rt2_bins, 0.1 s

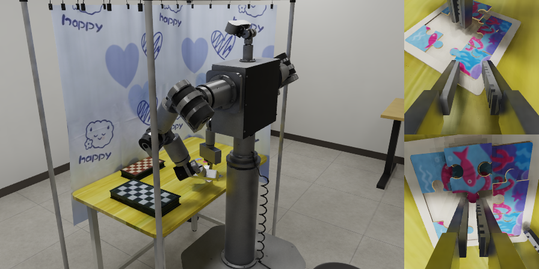R 259 -93 24, 0 1 -100, -94 33 0, 7. L 227 -34 18, 26 -75 -61, -94 -33 0, 20. Camera -761 1381 901, 55 -76 -34, -81 -59 0

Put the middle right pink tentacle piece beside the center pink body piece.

0 128 128 128 128 128 128 239 128 128 128 128 128 128 190
